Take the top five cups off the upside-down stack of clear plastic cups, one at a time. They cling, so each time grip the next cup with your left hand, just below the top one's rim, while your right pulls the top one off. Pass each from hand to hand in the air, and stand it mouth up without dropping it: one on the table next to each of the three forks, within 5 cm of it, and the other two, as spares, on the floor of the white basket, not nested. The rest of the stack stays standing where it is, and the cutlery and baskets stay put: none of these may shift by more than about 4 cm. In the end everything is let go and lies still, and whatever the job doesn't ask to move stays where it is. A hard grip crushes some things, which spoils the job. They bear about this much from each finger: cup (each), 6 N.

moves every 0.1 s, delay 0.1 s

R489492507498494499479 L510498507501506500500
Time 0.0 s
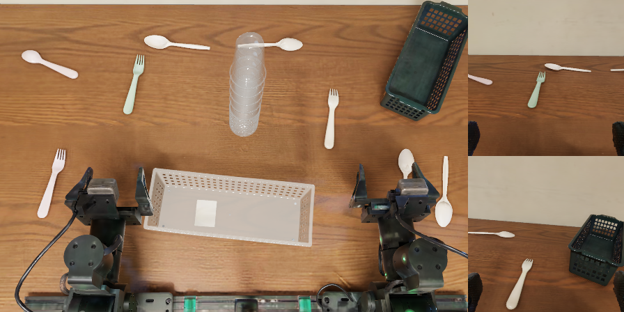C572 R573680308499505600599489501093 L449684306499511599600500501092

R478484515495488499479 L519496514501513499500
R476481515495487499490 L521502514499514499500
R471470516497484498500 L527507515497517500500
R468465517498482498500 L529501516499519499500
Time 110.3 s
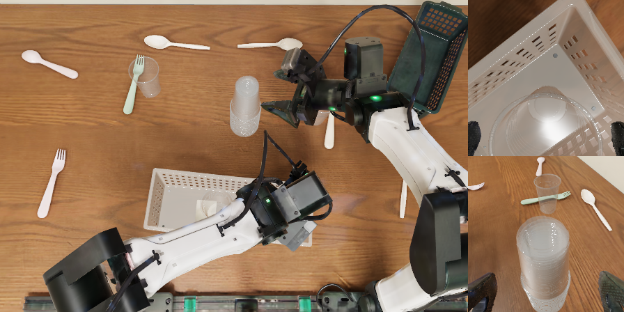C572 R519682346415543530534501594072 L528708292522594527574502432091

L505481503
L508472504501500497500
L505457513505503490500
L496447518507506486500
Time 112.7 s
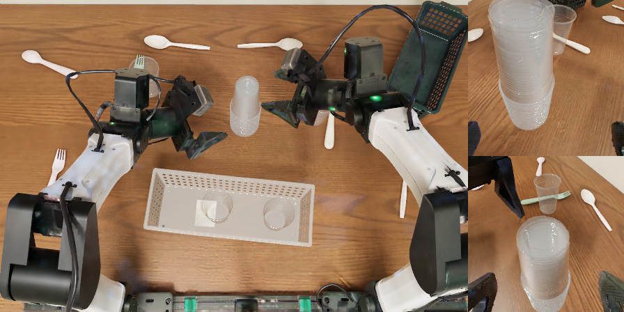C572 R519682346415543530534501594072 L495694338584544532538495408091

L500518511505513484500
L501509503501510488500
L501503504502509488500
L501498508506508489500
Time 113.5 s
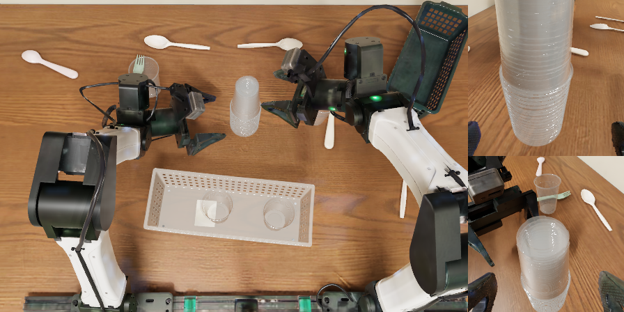C572 R519682346415543530534501594072 L496706343594525523524498403091

L498497507500505493500
L498498506499504493500
L497498507501504493500
L497498505499504494500
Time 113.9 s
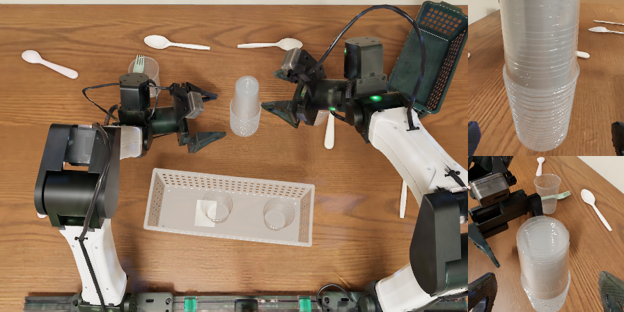C572 R519682346415543530534501594072 L496708345596521521521501402091

L496497504498503495500
L497493504499503496500
L497492504500502496500
L497493504500502496500
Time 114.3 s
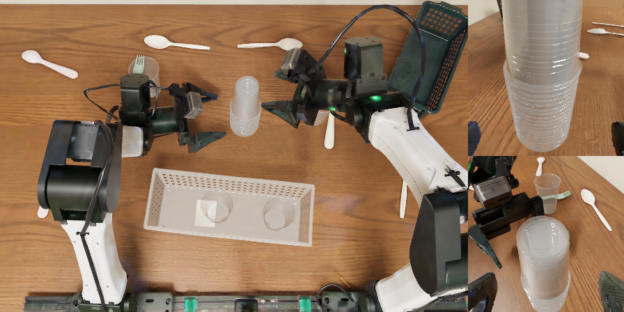C572 R519682346415543530534501594072 L496709345596519520520500402091

L496494502499502496500
L497496501498502497500
L498496501
L500497501
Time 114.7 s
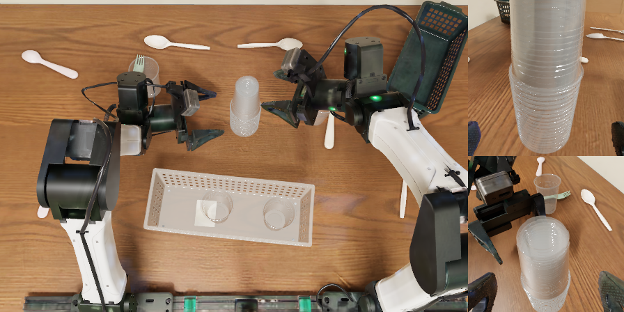C572 R519682346415543530534501594072 L495707346597516519519499402091

hold
hold
hold
hold
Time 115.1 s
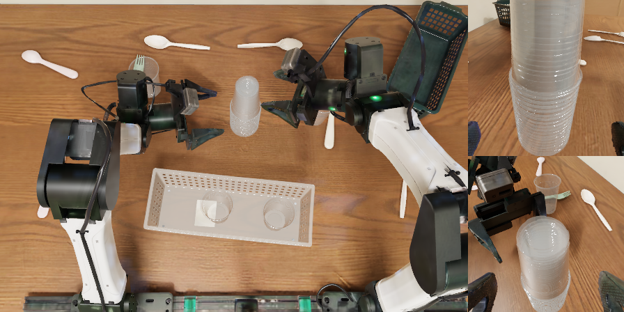C572 R519682346415543530534501594072 L496707346597515518518498402091

hold
R494502503501500499500 L507501504502499501500
R488504506502501499500 L514502508503498502500
R483505508 L521502509502498502500
R482509510500501500500 L526502508501498502500
R482513511 L528503507
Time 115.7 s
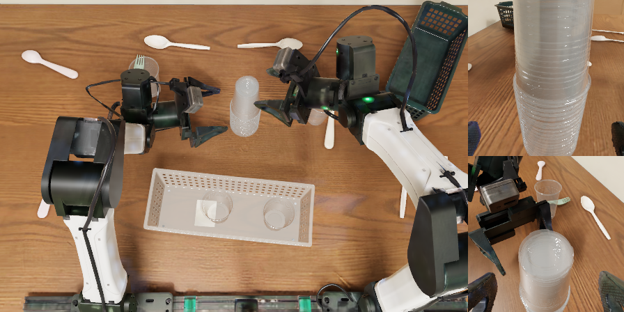C572 R515681346415542531532496595072 L499707348597515519519502402091

R483514512498502500500 L525503507
R488511510498502500500 L519504507
R490510509497502500500 L516503506499498500500
R491509508497502500500 L515502505
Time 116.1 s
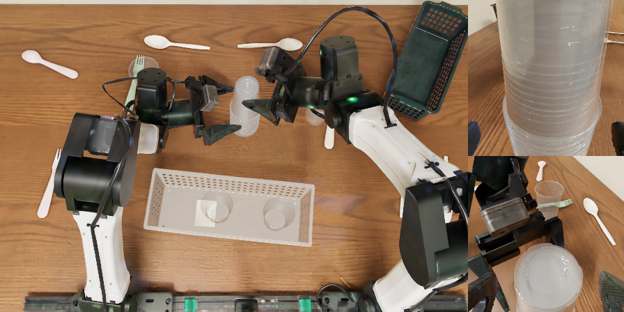C572 R510683348415542531532496595072 L505708349597515518518502402091

R491510508 L515503503
R492510507 L514502502
R494511505497501501500 L512503501499499501500
R495511503496501501500 L510504499
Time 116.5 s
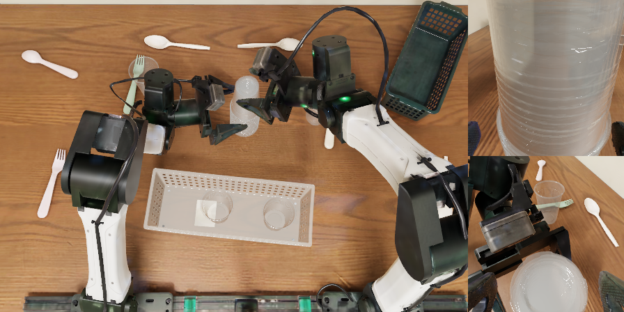C572 R507685349415543531533497595072 L508708350597515518518500402091

R496512501496500500500 L510505497498500501500
R497511500496500500500 L509504497
R498510501497500500500 L507503498
R499510502497500500500 L506503499
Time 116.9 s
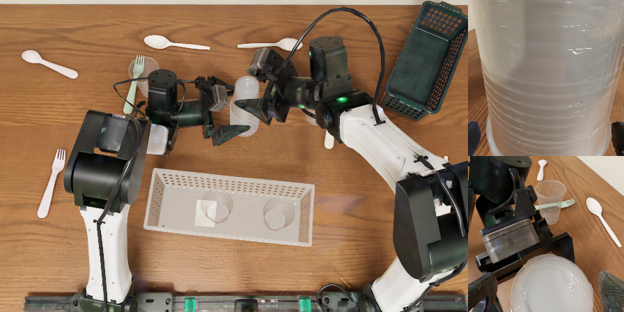C572 R506686349415543530532498595072 L510709349597515517518499402091

R499510502497500500500 L505503499
R499510502497500500500 L505503499
R499509502497500500500 L504502499
R499506501 L502502500
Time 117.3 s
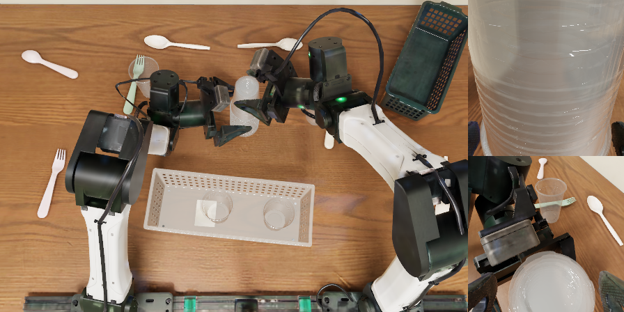C572 R506687349415543530532499595072 L511709349597516517518498402091

R499501501
hold
hold
hold
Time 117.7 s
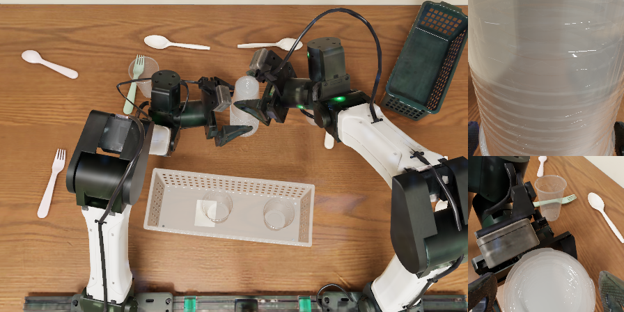C572 R506688349415544529533500595072 L511710349597516518518499402091

hold
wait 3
R500500499500500500482 L500500499500500500478
R500500499500500500482 L500500499500500500478
R500500499500500500491 L500500499500500500489
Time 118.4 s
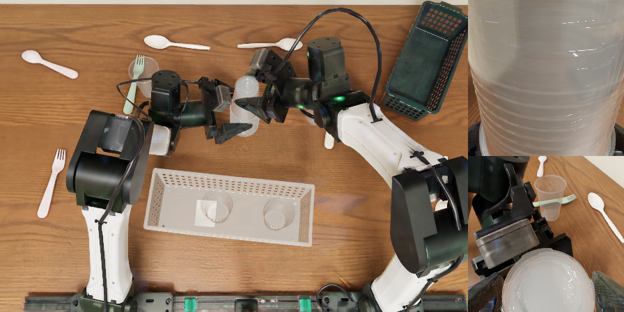C572 R506688349415544529533501594059 L511710349597516518518499402075

hold
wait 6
R499494501
R499489503501500501500
R499479503
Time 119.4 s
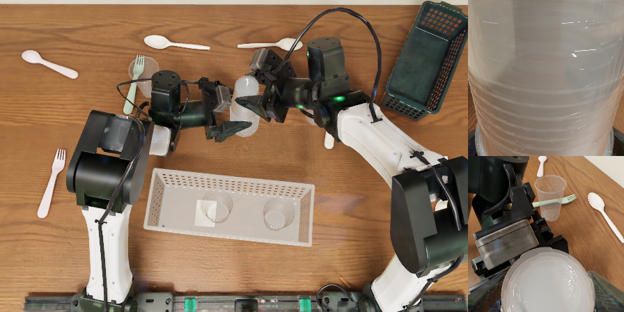C572 R506688349415544529533501594055 L511710349597516518518499402070

R499471503
R499467502
R500465501504500501500
R500465500504500501500 L500500499500500500521
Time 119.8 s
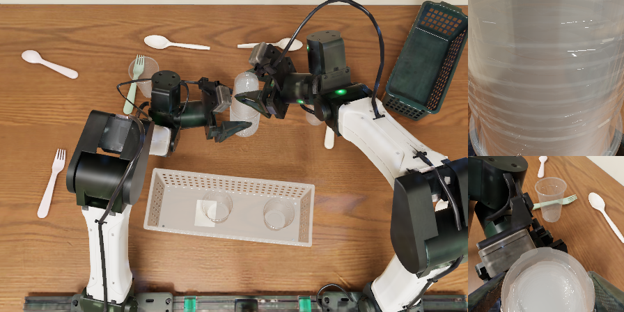C572 R506685350415545528533504594055 L511710349597516518518499402070

R500465501505500502500 L500500499500500500521
R500464502506500502500 L486496498500500500510
R500462501506500502500 L471493496
R500466501506500502500 L473491496
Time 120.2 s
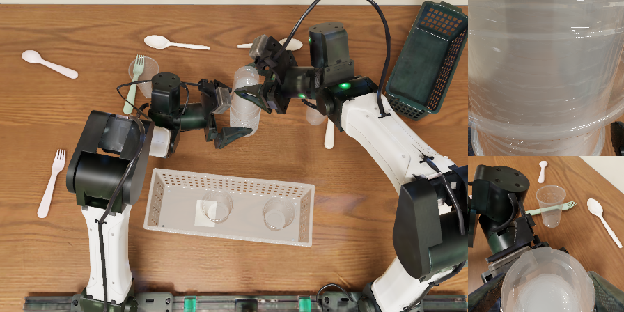C572 R506680350415545528533504594055 L510712348597518518519494402090

R500451500504500502500 L476468496509498496500
R501437499501501502500 L483451492512496493500
R501439500497503505500 L487442488510493491500
R502451500492506507500 L488443488504491490500
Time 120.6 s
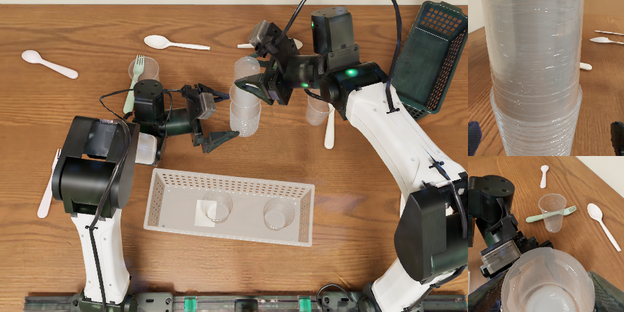C572 R505670350415546527534507594055 L503706345596513523523502403090

R503471498491505506500 L491461494499492492500
R503480498487506506500 L491463496497491493500
R503480498484507507500 L491460496499489492500
R503481500487506506500 L492462498502490493500
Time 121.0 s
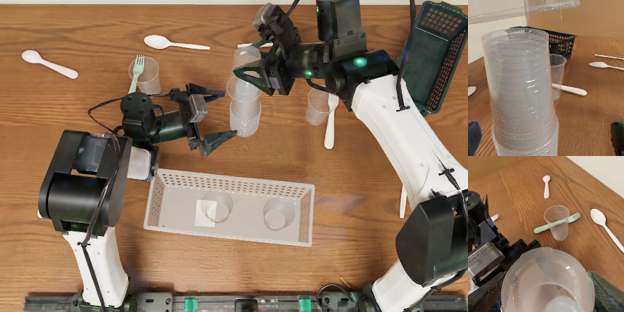C572 R505662349415545526538520590055 L501695340595505530529502404090

R503483500485507507500 L493458498502489493500
R504485500482507507500 L493458496502488492500
R505487501485506506500 L494462497503490493500
R505487503485507506500 L495458497504489492500
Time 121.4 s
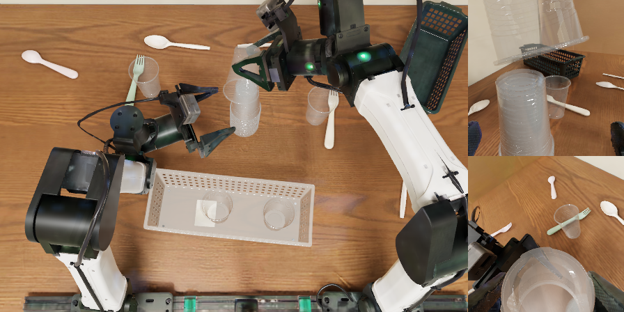C572 R505658348413544523542538582055 L499682337592496540540502408090

R507490504482508507500 L496457495503488492500
R507493505485507505500 L497462496504490493500
R507493505482507506500 L496457496506489492500
R507493504480508506500 L494458494505488492500
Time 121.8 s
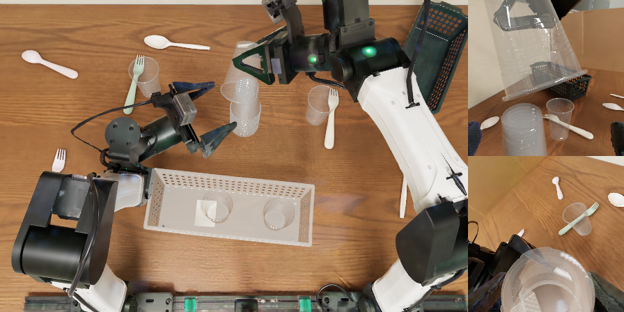C572 R505655347413544521544552573055 L499674335588491547547501412090

R506493505484507505500 L495463495504490493500
R506492504483507506500 L494458495505489492500
R507491504481508507500 L494459494504487492500
R507493504484507505500 L495465495504489493500
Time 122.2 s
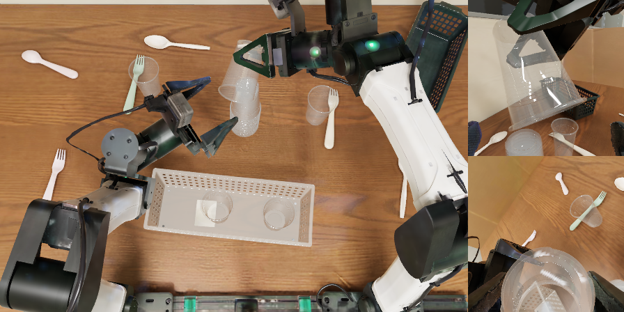C572 R505653347412543519546566560055 L498664332583484554555501416090

R507492504483507506500 L494459495506488492500
R507491504481508506500 L493459495504487491500
R507493504484507505500 L493465495504489493500
R507493504484507505500 L492461494505489492500
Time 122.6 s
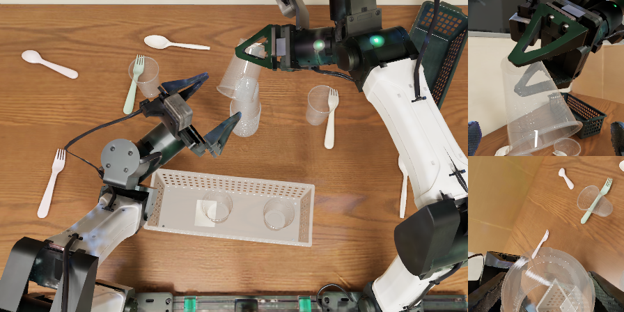C572 R506651346411542517545578543055 L499653329576476561562500422090

R507493504483507506500 L492465495504488492500
R507493505484507505500 L493465494504489492500
R507492504481508506500 L492472497504491494500
R507491504479508507500 L492483501503494497500
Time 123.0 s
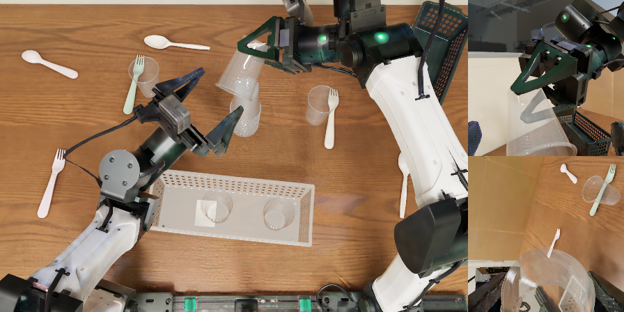C572 R507649346410541516544586527055 L498644327569470566569498427090

R508490503476509508500 L494489502502496498500
R508490503474510508500 L496489500502497499500
R508490503473510508500 L497489500503498499500
R508490503473510508500 L497488499504498499500
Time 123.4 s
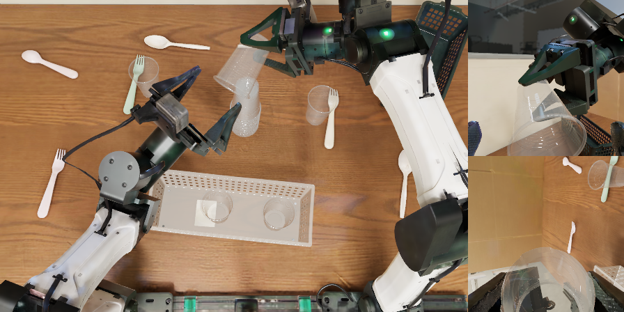C572 R507647346409539514539592502055 L497644328567470568571496429090

R508490503473510508500 L498489499503499499500
R508490502473510508500 L498490499503499499500
R507492502481508506500 L499491499
R507491502481508506500 L500494500
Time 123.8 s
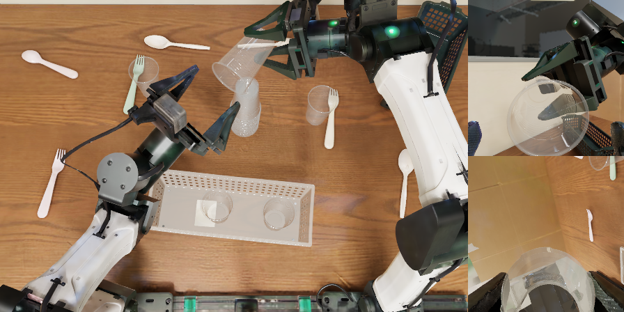C572 R508644346407536513532591474055 L496642327566468569572497430090

R508489502480508506500 L500495500
R509488501477509507500 L500495500
R509485501476510508500 L500496500
R508487501483508506500 L501498500
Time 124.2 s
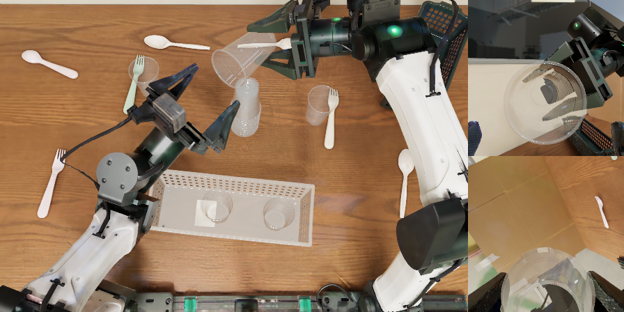C572 R509643346407534512524585452055 L496641327565468569572497430090

R507489500490505504500
R507491499496503502500
R507491499
R507491500
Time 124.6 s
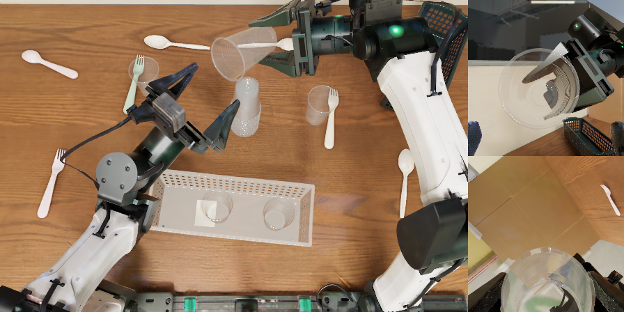C572 R509642346406532512519578440055 L496641327565467568572498430090

R507491500
R506492499503501501500
R504492498
R502493497
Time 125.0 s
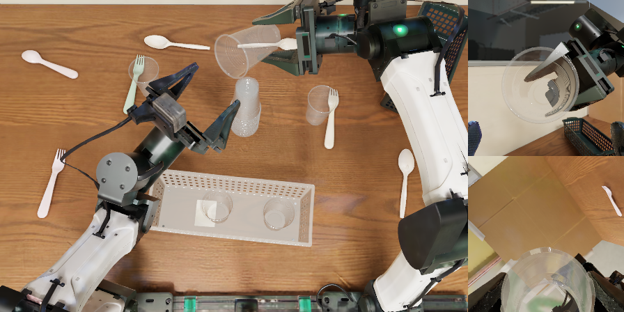C572 R510641347406532513518578440055 L497641327565467568572498430090

R501498498
hold
R500503501
R500503501
